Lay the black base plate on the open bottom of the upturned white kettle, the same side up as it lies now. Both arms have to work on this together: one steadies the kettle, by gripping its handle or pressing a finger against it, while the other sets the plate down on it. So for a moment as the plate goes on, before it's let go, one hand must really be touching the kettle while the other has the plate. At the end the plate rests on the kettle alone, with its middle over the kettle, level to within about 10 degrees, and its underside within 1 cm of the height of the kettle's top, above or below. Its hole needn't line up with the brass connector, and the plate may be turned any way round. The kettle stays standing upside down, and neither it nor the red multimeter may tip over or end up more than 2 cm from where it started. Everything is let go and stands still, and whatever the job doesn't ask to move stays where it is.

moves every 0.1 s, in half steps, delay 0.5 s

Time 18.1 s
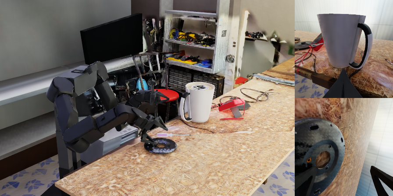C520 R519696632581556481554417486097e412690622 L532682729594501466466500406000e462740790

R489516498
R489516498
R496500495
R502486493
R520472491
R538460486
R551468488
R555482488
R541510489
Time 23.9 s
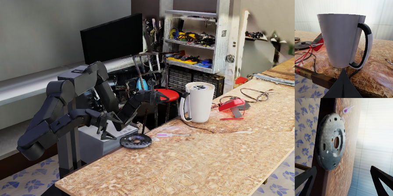C520 R465696647592532477531405492097e356699623 L533682729594501466466500406000e462740790

R492502507498498490500
R493504505499500492500
R494504500498500494500
R495504504497500492500e486502507
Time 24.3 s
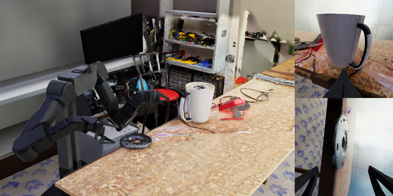C520 R462701648594523477522403494089e348706630 L532682728594501466466500406000e462740789

R496504500498502494500
R497508503
hold
R501496502
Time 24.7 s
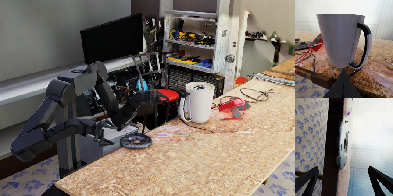C520 R461703650596518478517402495089e344709633 L532682728594501466466500406000e462740789

R501496502
R501494502
R500494500
R500494500
